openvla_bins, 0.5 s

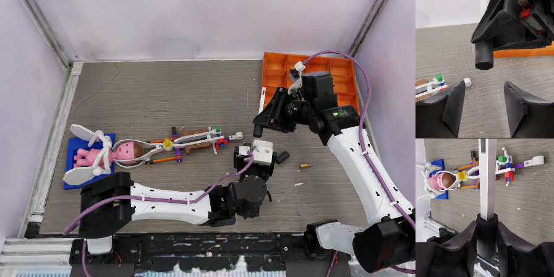R 145 -49 844, -55 -16 82, 77 28 57, 24. L 126 21 817, 20 -85 49, 98 15 -14, 47. Camera 962, -2 -49 -87

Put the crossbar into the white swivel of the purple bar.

128 128 127 128 127 128 0 131 115 134 128 127 127 136
